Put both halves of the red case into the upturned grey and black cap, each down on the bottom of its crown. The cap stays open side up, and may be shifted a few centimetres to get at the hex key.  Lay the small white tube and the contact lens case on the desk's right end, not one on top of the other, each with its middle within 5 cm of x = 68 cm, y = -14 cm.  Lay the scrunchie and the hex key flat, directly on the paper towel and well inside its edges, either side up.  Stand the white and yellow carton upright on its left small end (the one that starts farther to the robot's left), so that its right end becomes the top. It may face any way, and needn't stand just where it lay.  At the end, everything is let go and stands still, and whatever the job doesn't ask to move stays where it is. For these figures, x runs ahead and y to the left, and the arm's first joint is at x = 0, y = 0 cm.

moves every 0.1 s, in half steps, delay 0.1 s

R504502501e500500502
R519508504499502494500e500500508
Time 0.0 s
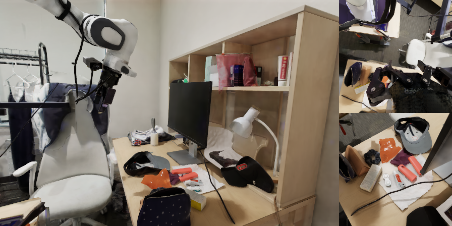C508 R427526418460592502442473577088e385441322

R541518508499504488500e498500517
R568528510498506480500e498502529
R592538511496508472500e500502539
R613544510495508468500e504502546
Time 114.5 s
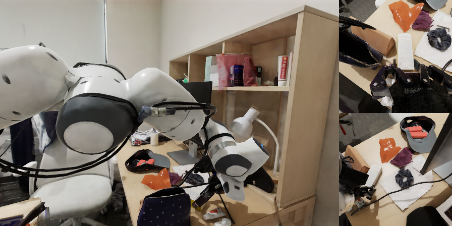C508 R531617407452581534558500582055e468510332

R498498500500500500460
R498500500500500502460
R498500500500500502460
R498500500500500502460
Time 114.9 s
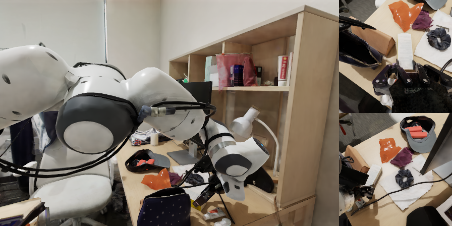C508 R531617407452581534558500582046e468510332

hold
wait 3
R503480503492496490490
R510460506485492477490
R514440507476488464490
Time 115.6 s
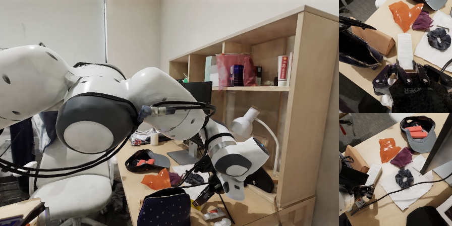C508 R532616408453582533557499582046e467507333

R511426506468486454490
R504424501463486451490
R497426497460488449490
R492438493462488447490
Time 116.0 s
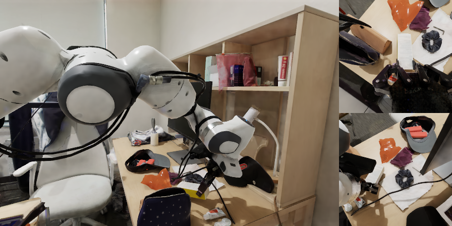C508 R535606411470594519550498587046e463496338

R490448490464488446490
R486458491468488446490
R484460493470488445490
R481462496472488445490
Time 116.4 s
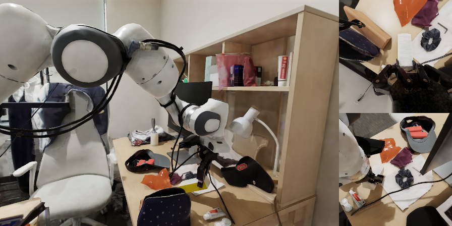C508 R536600413494600503544500590046e455482344

R476460501474488444490
R472462504478486445490
R469462509480486445490
R463464510482484445490
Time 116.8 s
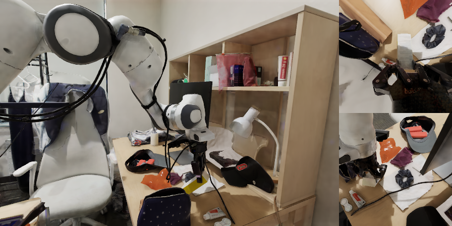C508 R536596414521597490538502593046e446474350

R459466511482484447490
R452470514484484446490
R445474518487484448490
R439480521491482447490
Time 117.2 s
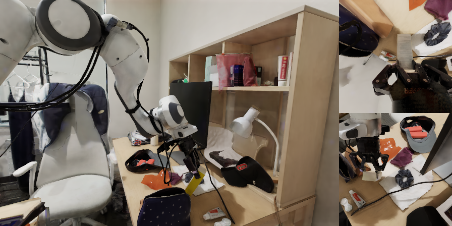C508 R533592415548586481532503595046e437469356

R435484522491480449490
R433490521493480448490
R432492519491480451490
R444494514494486464490
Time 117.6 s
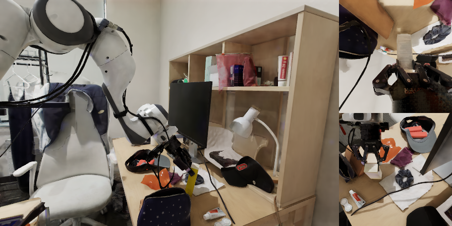C508 R527590417571568480525502597046e430466362

R452502512498488474490
R461508510500488480490
R467514507500488482490
R467520509499488486490
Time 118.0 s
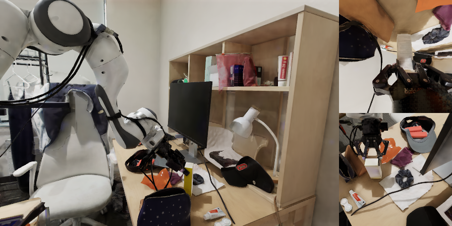C508 R523590418580557481523501597046e426466366

R468524511499490488490
R472528514500490492490
R477532515501490496490
R479534515502492498490
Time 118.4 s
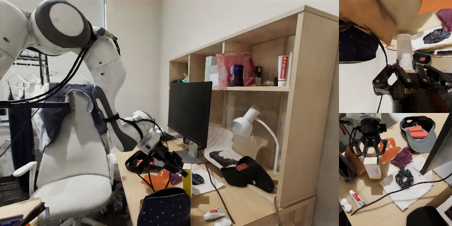C508 R522591417583553481522501598046e425467367

R483528514502492500490
R483522516500492500490
R483518518502492502490
R482516520502492502490
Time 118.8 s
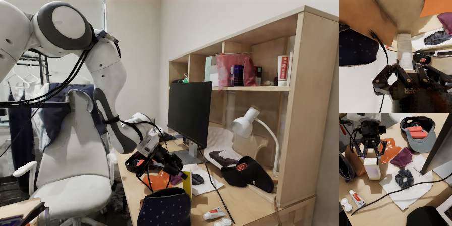C508 R522593417583552481522501598046e425468368

R482516520502492502490
R482516520502492502490
R483516518502492502490
R486516513500494502490
R491512506
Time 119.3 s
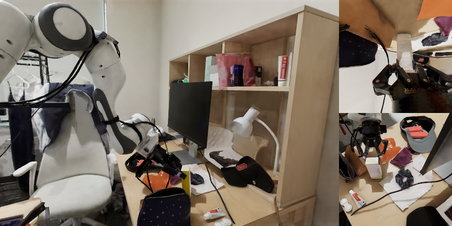C508 R520594419584552483519501598046e425468369

R494506501
R496504501
R496504499
R498504498
R498504498
R498502498
R498502498502500502529
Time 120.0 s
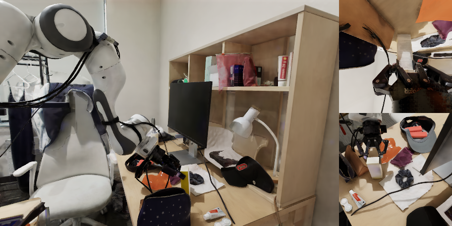C508 R520595419584552484518501598046e425468369

R498502498502500502529
R498502498502500502529
R502500498500500500521
R503496497500500500513
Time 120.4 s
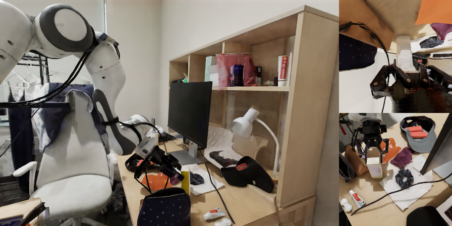C508 R519596420583553485518500598071e425468369

R505496497
R503496497
R502494500
R500494502
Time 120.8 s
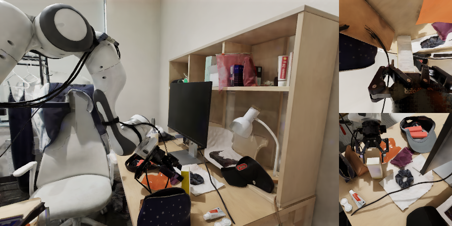C508 R519596419583553485518500598075e425468368

R500496502
R500494502
R500494502
R500494502
R475470505
R449448509
R424416510
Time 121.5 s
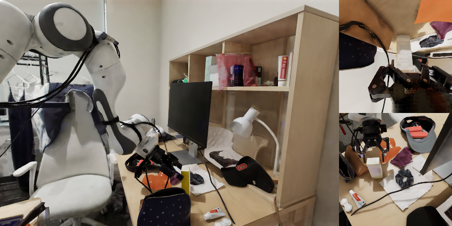C508 R518594421584553486517499599075e423466367

R407390504
R403372498494504499500
R402366492494504499500
R429402483492504500500
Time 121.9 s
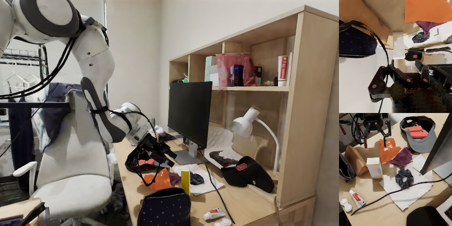C508 R506578426584553487517497599075e417458361

R454444477492504500500
R478480472492504502500
R490502473492504502500
R493508479492504502500
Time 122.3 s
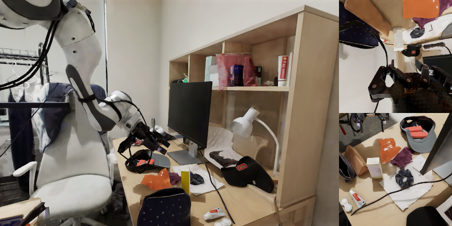C508 R501570425584553488516497599075e411453356

R496506482492504502500
R497504488494504501500
R499500494
hold
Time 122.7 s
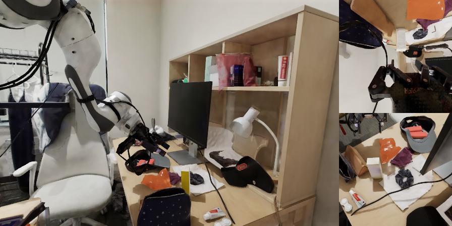C508 R501571423584553485518500598075e411453356

hold
R499498504
hold
hold
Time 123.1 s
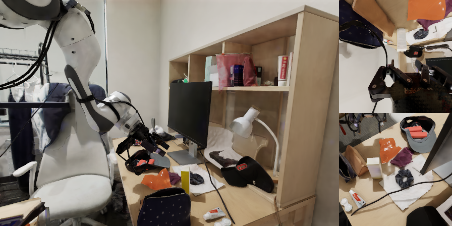C508 R500571422583553484518501598075e411453356

hold
hold
hold
hold
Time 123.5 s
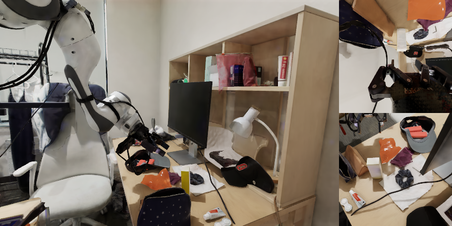C508 R500571422583553484518501598075e410453356

hold
hold
hold
hold
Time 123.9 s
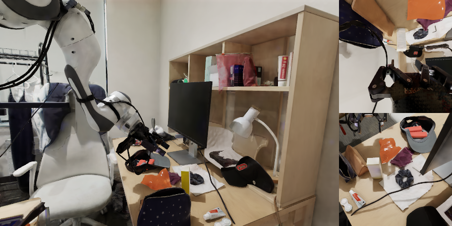C508 R500570423584553484518500598075e410453356

hold
hold
hold
hold
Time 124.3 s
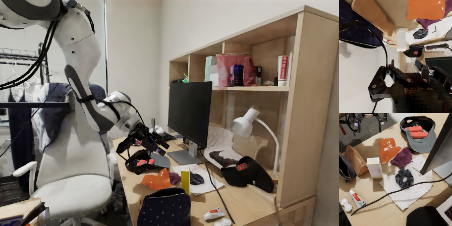C508 R500570423584553484518500598075e410453356

done
